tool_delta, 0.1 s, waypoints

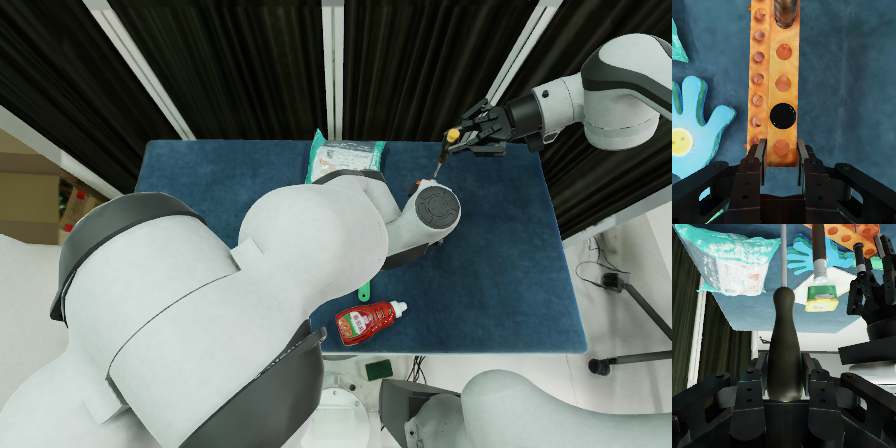R 257 603 436, -87 48 -9, 10 0 -99, 28. L 188 788 291, 10 97 22, 92 0 -40, 22. Camera 872, 0 93 38, 100 0 0

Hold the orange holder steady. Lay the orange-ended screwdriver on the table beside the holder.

R500500500500500500472 L496499505500499499478
